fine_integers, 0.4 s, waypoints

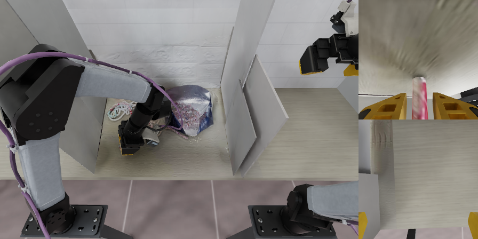R 273 -361 292, 43 -2 -90, -4 -100 0, 93. L 210 182 29, -20 50 -85, -93 -36 0, 20. Camera -81 -9 549, 62 1 -78, 0 -100 -1
27283,-36092,29215,30567,-574,6870,9300,21002,18194,2870,-22722,15507,6577,2046

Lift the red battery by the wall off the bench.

27269,-36082,29234,30567,-576,6878,9300,21203,17995,3070,-22841,15557,6285,3724
